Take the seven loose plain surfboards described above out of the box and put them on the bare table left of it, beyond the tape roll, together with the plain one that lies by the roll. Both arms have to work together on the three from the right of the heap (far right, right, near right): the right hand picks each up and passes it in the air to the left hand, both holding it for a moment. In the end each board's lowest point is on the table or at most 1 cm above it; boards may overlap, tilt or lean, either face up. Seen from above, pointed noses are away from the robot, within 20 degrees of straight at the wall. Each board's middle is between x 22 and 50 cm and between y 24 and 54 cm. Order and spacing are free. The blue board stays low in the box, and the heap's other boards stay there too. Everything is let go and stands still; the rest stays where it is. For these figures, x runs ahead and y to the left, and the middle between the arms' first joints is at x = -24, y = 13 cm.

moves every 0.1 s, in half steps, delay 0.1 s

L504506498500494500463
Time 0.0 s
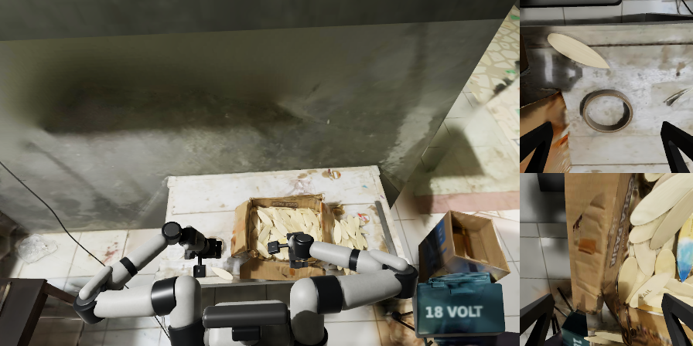C555 R528798359499600497495503600089e587710313 L441795360501600502400501497089e383720300

R496500496 L508510496500486500463
R496500496 L514518491500478500477
L515526489500474502500
L511524488500478502500
L511522488500478504500e502494498
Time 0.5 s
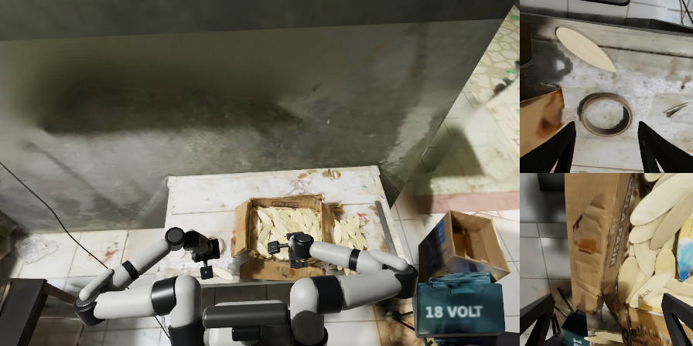C555 R528798359499600497495503600089e587710313 L443799359501600504402502481051e383721299

L512524491502474504500e504494500
L512516499504476502500
L516512503504476500500
L522522491500474500500
L519524489500476500500
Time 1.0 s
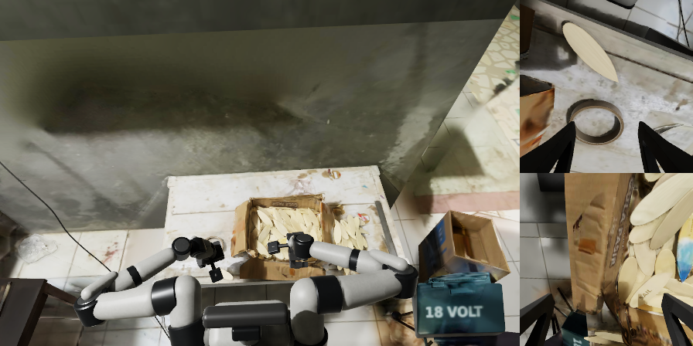C555 R528798359499600497495503600089e587710313 L446804358498600505409500459051e383721299

L519522487500476500500e508506508
L519524489500474502500e509504512
L516516503504478502500
L514512511506478502500
L516520495502476500500
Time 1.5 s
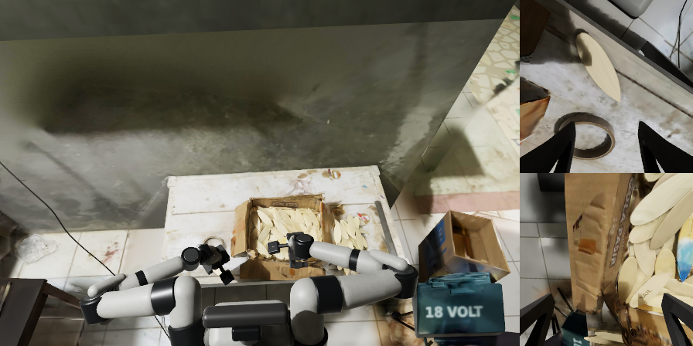C555 R528798359499600497495503600089e587710313 L449810356495600506421500439051e384725300

L519522485498478500500
L515514489498486500500e509500516
L514512493500488500500e511494519
L508508508504484500500
L512508507504484500500
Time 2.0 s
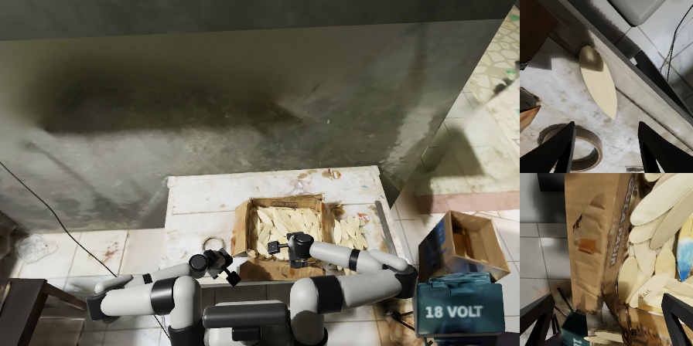C555 R528798359499600497495503600089e587710313 L451814353493600505432499427051e386728302

L514514495500486500500
L512514493498488500500e511506517
L506512494498492500500e509494516
L504506504502492500500
L508504506502490500500
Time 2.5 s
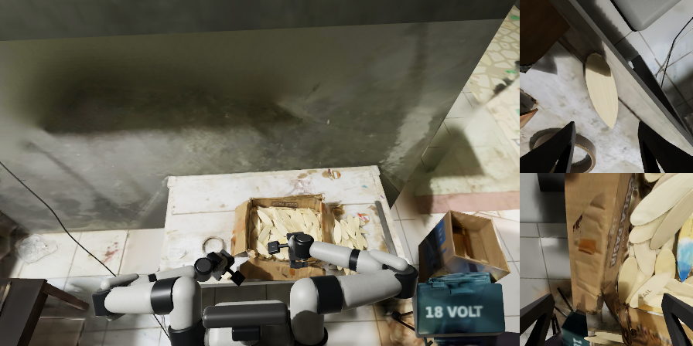C555 R528798359499600497495503600089e587710313 L453817353492600505440499420051e388730305

L510510496500492500500
L508512494500492500500
L506512492498490502500e509498516
L506512494498490502500e511496519
L508506504502492500500
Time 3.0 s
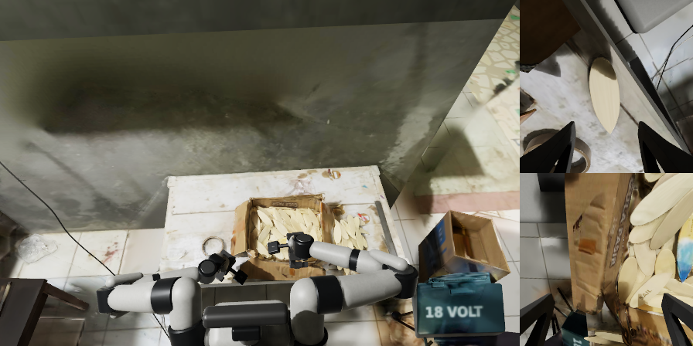C555 R528798359499600497495503600089e587710313 L454819352491599504447499415051e390732307

L508504506502492498500
L506508498500492500500
L508510496500490500500
L510512492500490500500
L506512494500494500500e509500514
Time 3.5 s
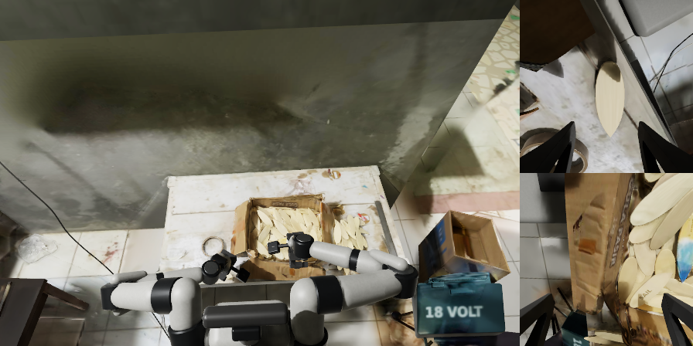C555 R528798359499600497495503600089e587710313 L456819352491599505454501411051e391733309

L504508496e507494512
L502500504
L504498504
L502500502
hold
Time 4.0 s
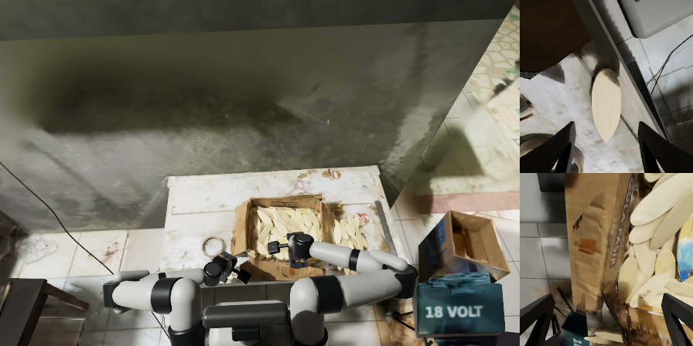C555 R528798359499600497495503600089e587710313 L456821351490599505456500410051e392733310

hold
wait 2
L500504502
L500508502
L500510500
L500510500
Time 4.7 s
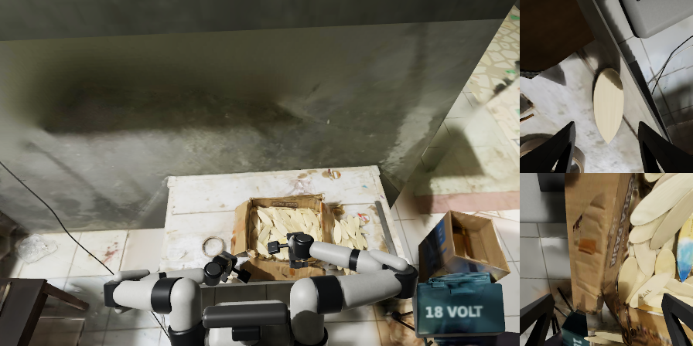C555 R528798359499600497495503600089e587710313 L456822352490599505456501410051e392734311

L500512498
L500510498
L502510500e504496508
L502510502e506496508
L500508502
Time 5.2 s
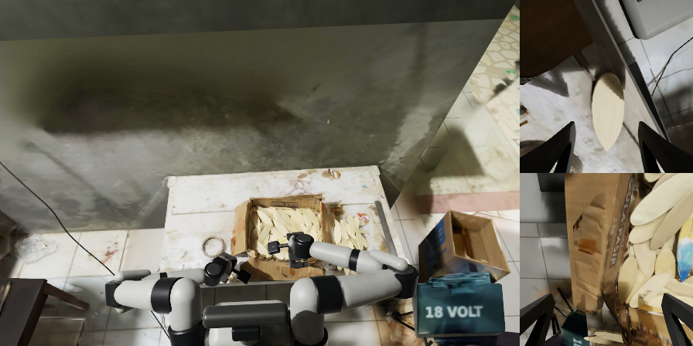C555 R528798359499600497495503600089e587710313 L456824352490599505456501410051e393734311

L500508498
L500510496
L500512496
L502512496
L502512496
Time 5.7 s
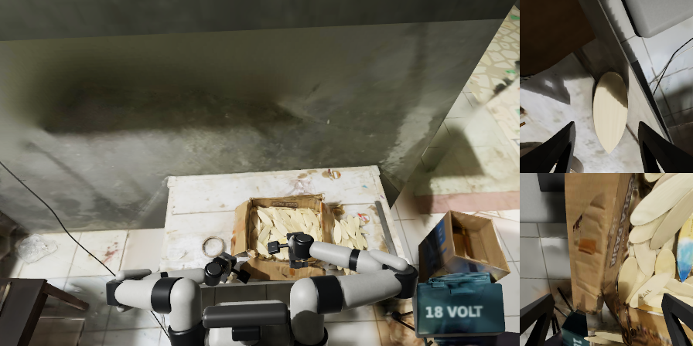C555 R528798359499600497495503600089e587710313 L455826353490599506457501410051e393735312

L502512496
L500512498
L502512498
L502508500
L504508500
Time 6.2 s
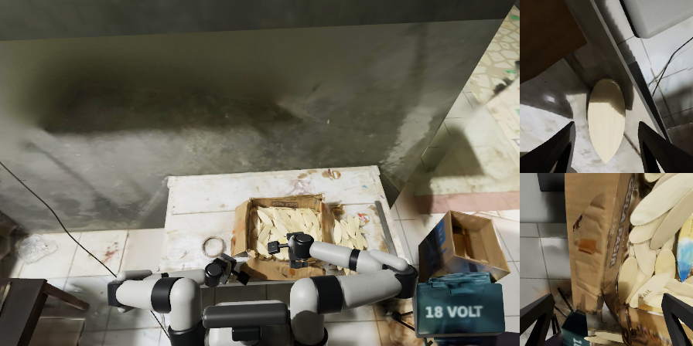C555 R528798359499600497495503600089e587710313 L455829352490599505456500410051e394736312

L502508502
L502506500
L502506500
L504508500
L502510500
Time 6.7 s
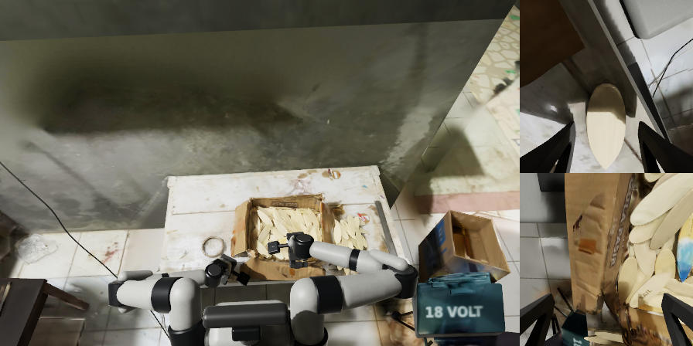C555 R528798359499600497495503600089e587710313 L455830352490599505456500410051e394737312

L504508502
L500500500
hold
L500498500
L502496498
L500498500
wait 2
L502498500500500500495
L502498500500500500495
L502500498500500500494
L502500498500500500494
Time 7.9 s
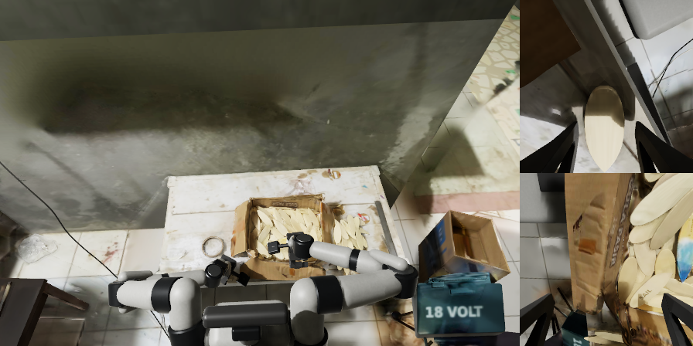C555 R528798359499600497495503600089e587710313 L454831352490599505456500410046e394737311

L500500498498500500494
L500500498498500500494
L500500502500500500494
L500500500500500500494
L500500500500500500494
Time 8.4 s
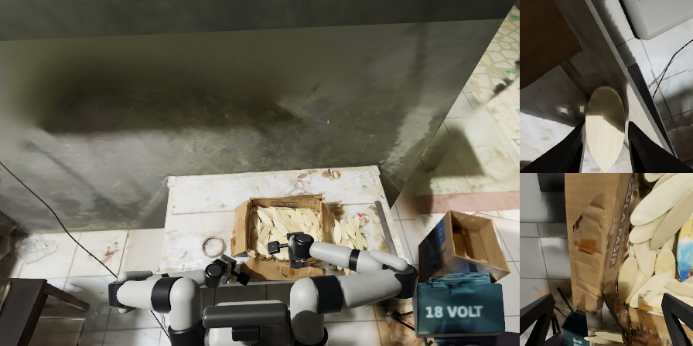C555 R528798359499600497495503600089e587710313 L455831352490599505456500410033e394737311

L500500500500500500494
L500494500500500500494
L500486500500500500495
L498480498500500502495
L496476500500498502507
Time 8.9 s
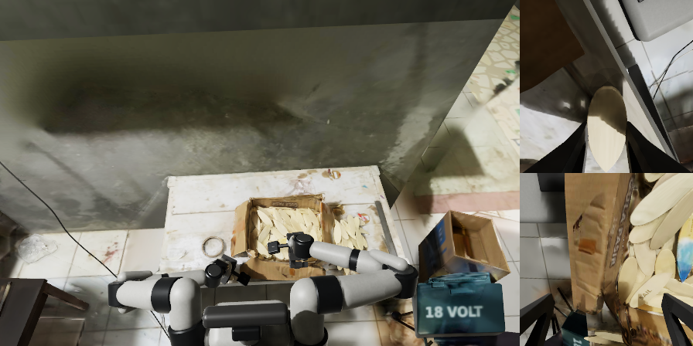C555 R528798359499600497495503600089e587710313 L455829352491599505456501410030e393736311

L494468498
L494462496
L492454498498502502500
L492450498
L487452515500518504500
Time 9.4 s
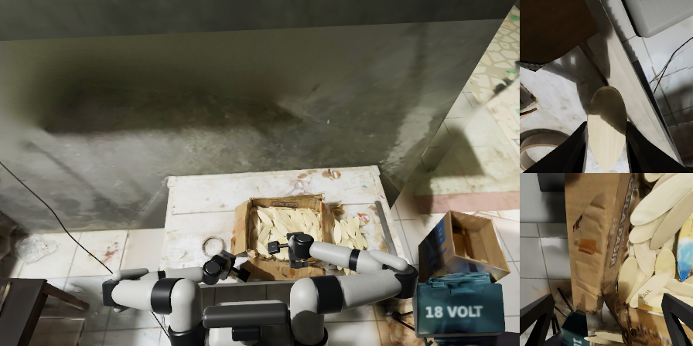C555 R528798359499600497495503600089e587710313 L455819353491599506456502410030e392730311

L484456533502530504500e494438500
L476456545504534504500e496436498
L471456555508534504500
L474458553508534504500
L476460551506534504500
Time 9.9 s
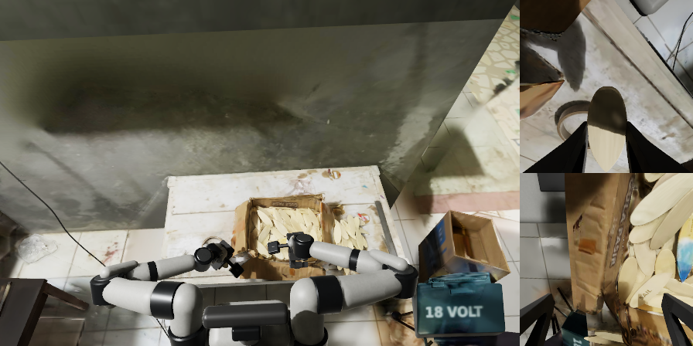C555 R528798359499600497495503600089e587710313 L452808361491599510432501427030e390718310

L478458553506534502500
L478458551506534502500
L478458549506534502500
L480458551506534502500
L480458551506534502500
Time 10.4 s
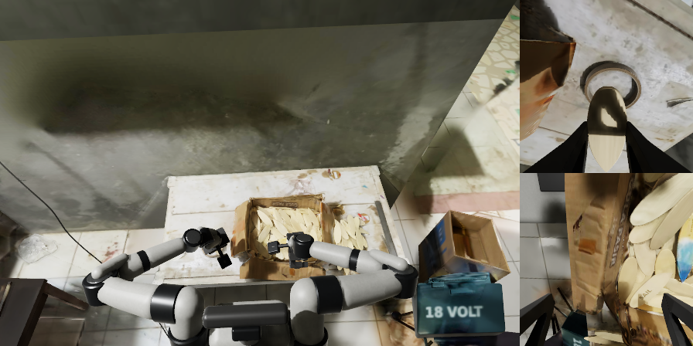C555 R528798359499600497495503600089e587710313 L448798373493598517411501454030e390710309

L482458549504534502500
L488464544504532502500
L490468540504526500500
L497482522502514500500
L497492512
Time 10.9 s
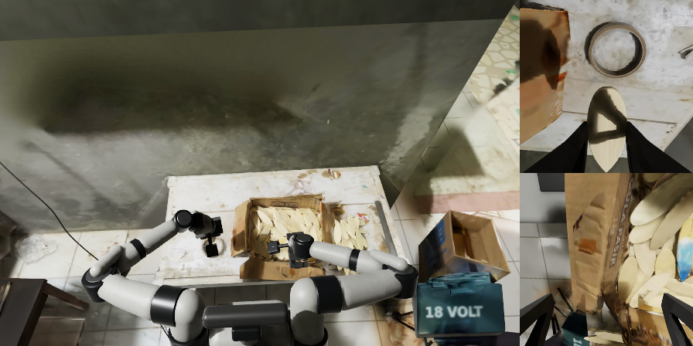C555 R528798359499600497495503600089e587710313 L444789382496598520402501478030e391707311

L500500504
hold
hold
hold
hold
hold
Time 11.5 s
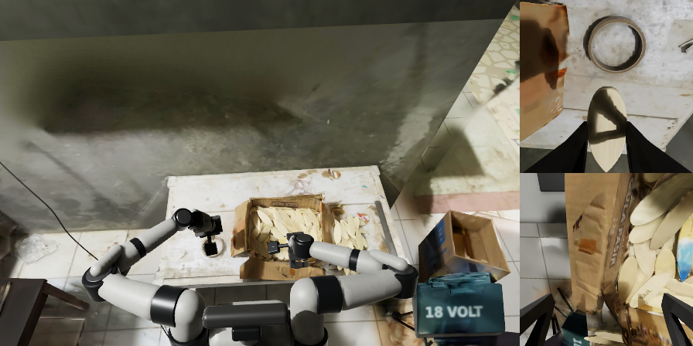C555 R528798359499600497495503600089e587710313 L444789383496598521402500479030e391706311

hold
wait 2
L500502510502502500500e500502502
L496506534508504500500e503512512
L491512562514506501500e509524524
L490516590518508501500e516536539
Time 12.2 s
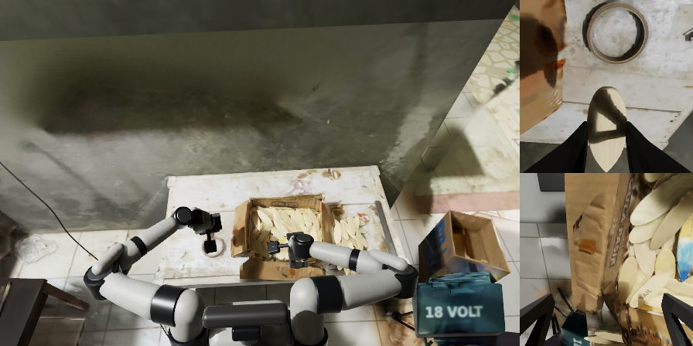C555 R528798359499600497495503600089e587710313 L443789389496596526402501481030e392708314

L487528604518510501500e524548549
L489534610516512501500e532558553
L489544606514512503500e538564556
L490558594510510502500e544568554
L489572574502508500500e550570548
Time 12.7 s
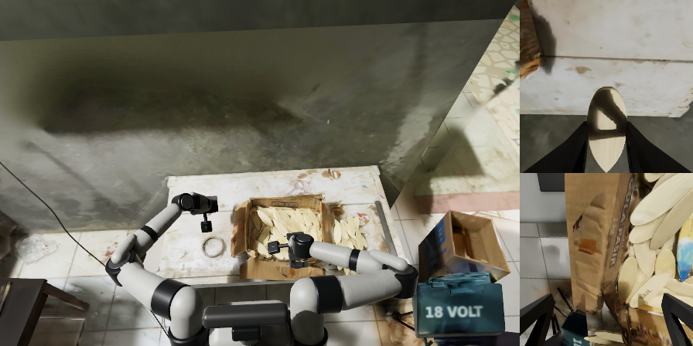C555 R528798359499600497495503600089e587710313 L437796417495591542401500490030e399720325

L490584552496506500500e552568542
L491594528490504500500e554564537
L500600504484502497500e553560530
L505596486482500495500e549552522
L509584476484500495500e541542516
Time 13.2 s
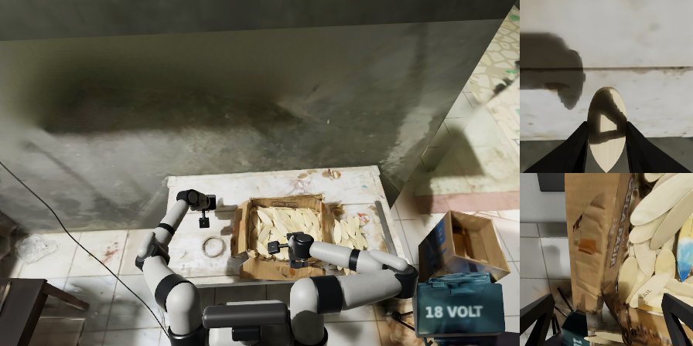C555 R528798359499600497495503600089e587710313 L431817427496593537400498493030e412735335

L511566474486500495500e532530511
L509540482490500498500e520518507
L506516492e510510502
L504502498
hold
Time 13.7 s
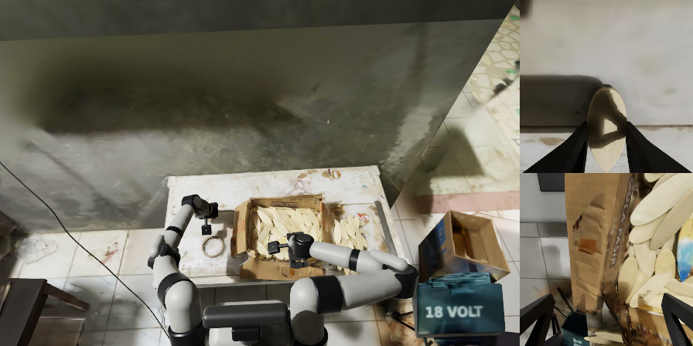C555 R528798359499600497495503600089e587710313 L432829423497596529400499493030e418741337

hold
hold
L502498500500500498514
L502498500500500498514
L500500500500500500509
hold
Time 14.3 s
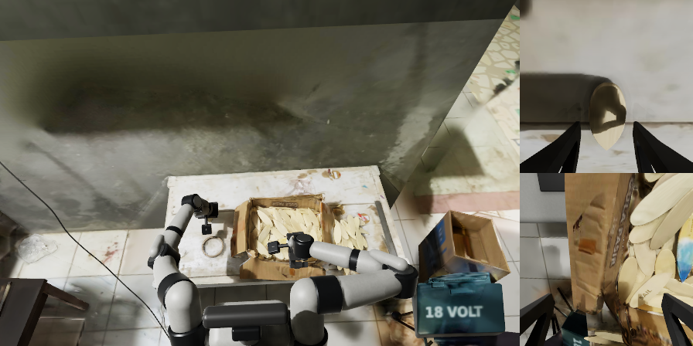C555 R528798359499600497495503600089e587710313 L433828423498596529400500493043e417741337

hold
hold
L500474498
L500446498
L500418490
L505406480
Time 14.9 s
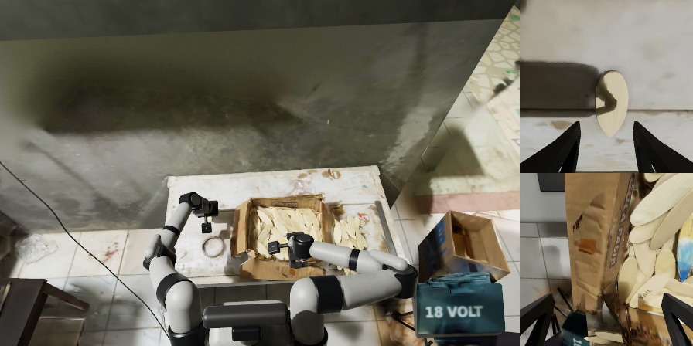C555 R528798359499600497495503600089e587710313 L434821422499596529400501493043e414738336

L507404470
L504408466
L503422472
L501432480
L496466490
